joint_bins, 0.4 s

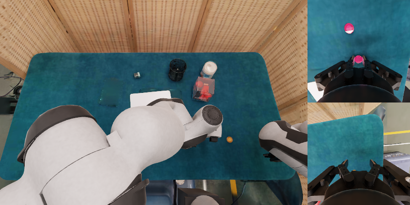R joints -12 -6 -32 -160 -7 155 13, 281 -504 106, 0 0 -100, -100 9 0, 74. L joints -43 30 -9 -124 11 153 -11, 330 -198 22, 0 1 -100, -100 9 0, 27. Camera 159 -22 860, 37 1 -93, 4 -100 0

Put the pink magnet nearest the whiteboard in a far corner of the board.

128 128 128 128 128 128 128 223 151 111 126 115 122 125 155 0
